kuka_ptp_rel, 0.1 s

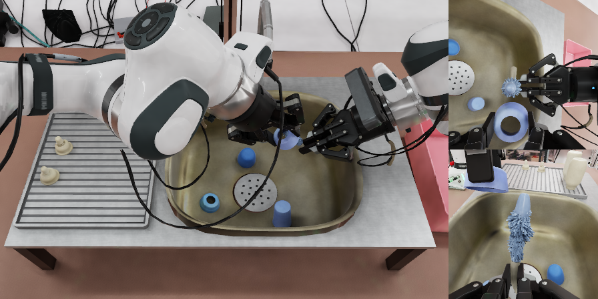R joints 31 4 -7 -133 74 126 -130, 443 -154 233, -7 81 -58, 99 14 8, 12. L joints -39 13 -18 -110 -13 155 -51, 404 -96 326, 19 -55 -81, 5 -82 57, 44. Camera -1 7 873, 56 1 -83, 2 -100 0

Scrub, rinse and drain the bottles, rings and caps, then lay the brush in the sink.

R: PTP_REL {A1 0.21, A2 -0.87, A3 0.16, A4 -1.10, A5 0.24, A6 0.40, A7 -0.66}
R: GRIP(0.0)
L: GRIP(3.9)
